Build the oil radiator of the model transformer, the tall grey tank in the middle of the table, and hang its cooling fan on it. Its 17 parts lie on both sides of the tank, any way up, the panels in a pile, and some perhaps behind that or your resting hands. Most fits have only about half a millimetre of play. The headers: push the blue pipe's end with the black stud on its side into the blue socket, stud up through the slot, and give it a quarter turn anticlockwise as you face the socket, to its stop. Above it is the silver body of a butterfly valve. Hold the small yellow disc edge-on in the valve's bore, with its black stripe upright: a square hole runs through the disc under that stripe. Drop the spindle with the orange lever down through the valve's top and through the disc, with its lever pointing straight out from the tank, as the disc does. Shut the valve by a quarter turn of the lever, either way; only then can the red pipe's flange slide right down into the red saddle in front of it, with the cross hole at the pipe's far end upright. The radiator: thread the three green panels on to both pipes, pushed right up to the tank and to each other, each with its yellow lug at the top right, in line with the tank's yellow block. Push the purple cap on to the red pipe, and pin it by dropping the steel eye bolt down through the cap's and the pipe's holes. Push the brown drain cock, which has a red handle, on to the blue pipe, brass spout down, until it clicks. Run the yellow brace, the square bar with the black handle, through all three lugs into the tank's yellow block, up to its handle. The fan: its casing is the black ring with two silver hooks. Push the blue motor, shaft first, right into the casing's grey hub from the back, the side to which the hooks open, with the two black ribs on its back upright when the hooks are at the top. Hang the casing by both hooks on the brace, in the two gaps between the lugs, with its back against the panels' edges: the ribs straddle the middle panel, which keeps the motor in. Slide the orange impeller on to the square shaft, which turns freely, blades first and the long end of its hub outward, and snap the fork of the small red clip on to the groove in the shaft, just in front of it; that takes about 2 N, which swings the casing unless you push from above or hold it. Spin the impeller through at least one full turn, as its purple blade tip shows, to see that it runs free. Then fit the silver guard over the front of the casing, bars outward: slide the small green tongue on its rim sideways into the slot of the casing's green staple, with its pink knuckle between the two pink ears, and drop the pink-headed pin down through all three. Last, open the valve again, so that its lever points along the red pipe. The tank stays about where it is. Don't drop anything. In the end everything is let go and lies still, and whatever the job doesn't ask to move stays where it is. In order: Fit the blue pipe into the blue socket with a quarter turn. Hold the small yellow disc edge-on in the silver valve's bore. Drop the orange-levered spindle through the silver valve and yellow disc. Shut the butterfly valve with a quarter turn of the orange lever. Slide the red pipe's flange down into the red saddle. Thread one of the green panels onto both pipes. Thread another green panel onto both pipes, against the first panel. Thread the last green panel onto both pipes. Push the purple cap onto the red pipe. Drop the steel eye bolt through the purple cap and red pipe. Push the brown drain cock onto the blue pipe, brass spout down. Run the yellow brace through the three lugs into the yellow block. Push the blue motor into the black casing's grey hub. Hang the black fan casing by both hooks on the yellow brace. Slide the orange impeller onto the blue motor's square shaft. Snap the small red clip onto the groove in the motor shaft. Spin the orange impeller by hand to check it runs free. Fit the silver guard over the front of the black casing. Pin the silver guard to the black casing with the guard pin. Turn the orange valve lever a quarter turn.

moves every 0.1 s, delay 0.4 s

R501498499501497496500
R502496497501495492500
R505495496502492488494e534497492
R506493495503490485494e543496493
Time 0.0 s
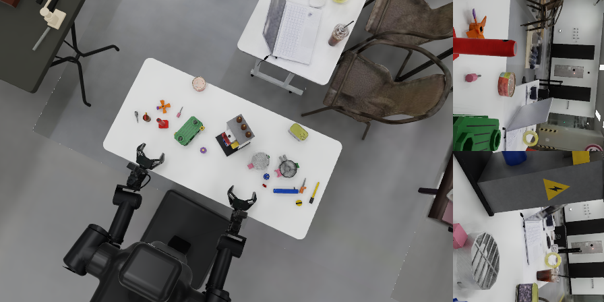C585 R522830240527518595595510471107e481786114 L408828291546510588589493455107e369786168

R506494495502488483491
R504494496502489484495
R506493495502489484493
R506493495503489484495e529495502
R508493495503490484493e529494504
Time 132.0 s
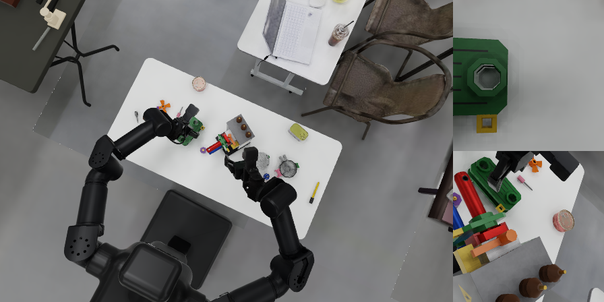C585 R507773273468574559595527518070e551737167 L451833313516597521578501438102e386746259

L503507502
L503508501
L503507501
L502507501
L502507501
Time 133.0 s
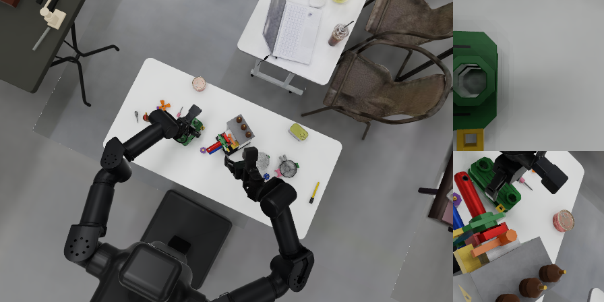C585 R507773273468574559595527518070e551737167 L452842315515597521578502437102e394747257

L501501499500500500490
L501501499499500499490
hold
hold
hold
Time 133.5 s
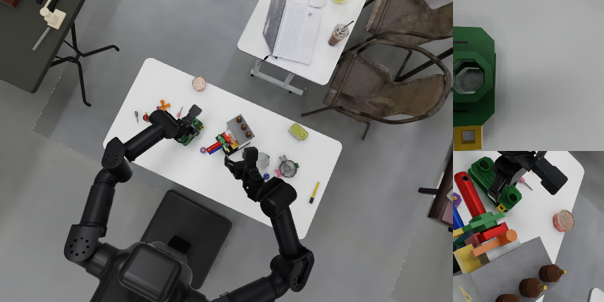C585 R507773273468574559595527518070e551737167 L452842316515597521578502437076e395748257

hold
L500492500
L500483500
L500475493503501494490
L500471486506501488490
L494482477506501484490
L494491472506502482490
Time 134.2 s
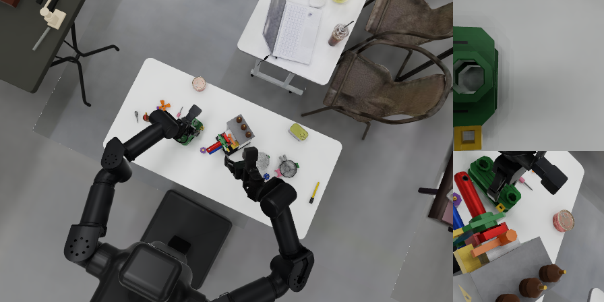C585 R507773273468574559595527518070e551737167 L452841315515597520578501437076e392748257

L493496469506502482490
L493497469506502483490
L493496469506502483490
L494495469507502483490
L496495471507502483490
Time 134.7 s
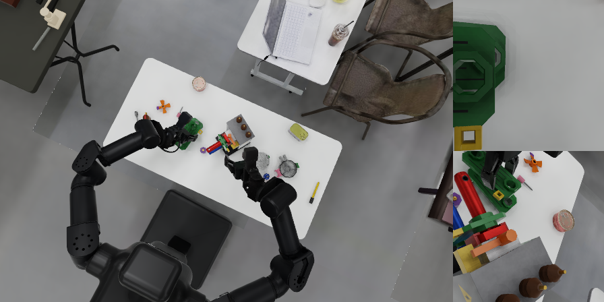C585 R507773273468574559595527518070e551737167 L452830307539587530575489435076e365751253

L498495471507503483490
L502493473507503484490
L505492474507502484490
L511488476509502484490
L514488478511501486490
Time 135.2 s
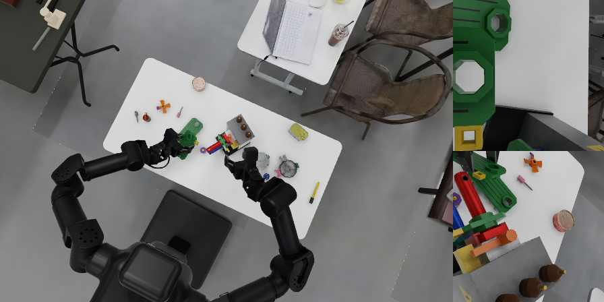C585 R507773273468574559595527518070e551737167 L451826295563567538568476430076e345753242

L518486481512499487490
L519487484513498488490
L518488487514498489490
L515490489515498489490
L512492491515499490490
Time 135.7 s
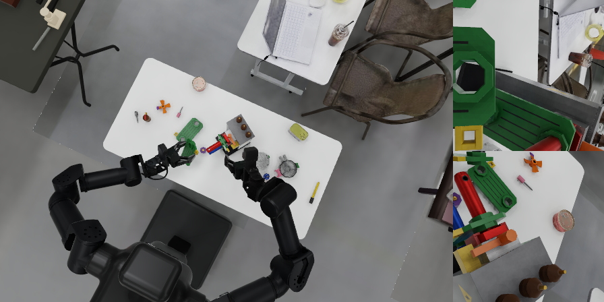C585 R507773273468574559595527518070e551737167 L457818284581535547557472422076e341759233

L511494492515500491490
L510493494516500491490
L510493495516500490490
L511494498515500491490
L511495500512499493490
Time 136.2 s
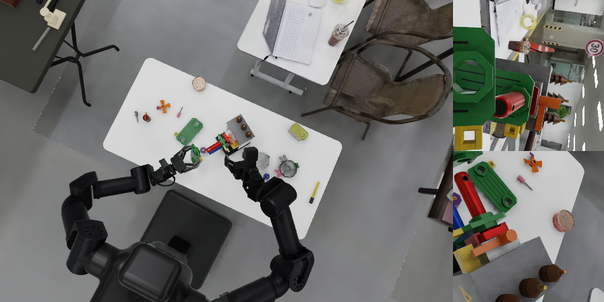C585 R507773273468574559595527518070e551737167 L465811278584503554554484417076e349771227

L510495501509499495490
L508495504505500497490
L507497506
L507497506
L507497505
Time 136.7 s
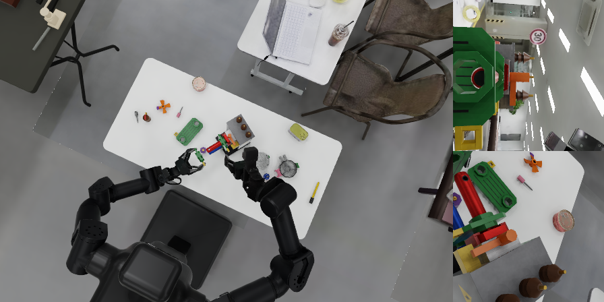C585 R507773273468574559595527518070e551737167 L470807276583477551552498415076e363780222

L506497505
L504497504
L502497502
L501498502
L501498501
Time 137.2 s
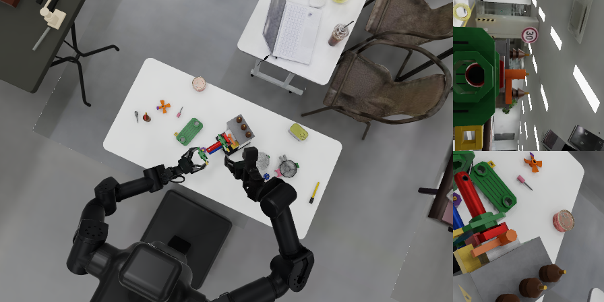C585 R507773273468574559595527518070e551737167 L473807277583475550552500414076e368781222

L501498501
L500498501
L500498501
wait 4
L502500502501499500490
L504500504
L505499504
L505499503
L505501503
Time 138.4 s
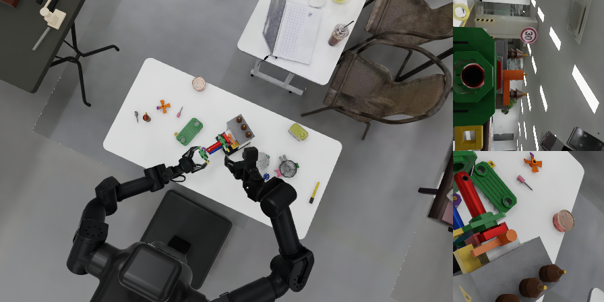C585 R507773273468574559595527518070e551737167 L474806278582474550552500415076e369782223

L505501502
L504501503
L504501503
L504500503
L505500502
